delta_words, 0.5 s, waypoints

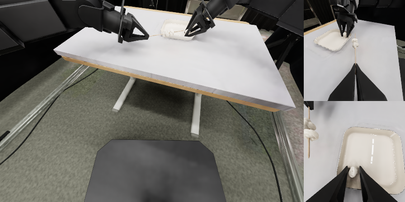R 156 210 465, -60 79 8, 14 0 99, 29. L -21 180 377, 88 44 15, 17 -1 -99, 1. Base. Camera 226, 1 86 51, 100 -1 0

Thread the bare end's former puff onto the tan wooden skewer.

R tipaway 0 close 22 L right 4 up 1 near 3 tipaway 0 close 1 B500500500
